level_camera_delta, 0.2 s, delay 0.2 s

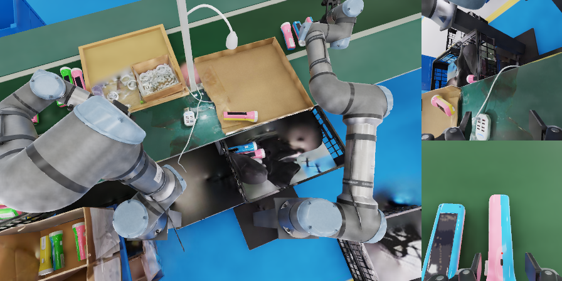R 586 897 1016, -3 82 57, 99 -6 13, 51. L -329 767 363, 74 64 -19, -67 72 -19, 65. Camera 954, -1 94 35, 100 1 0

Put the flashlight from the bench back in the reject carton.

R501479489500500500499 L500500500500500500499
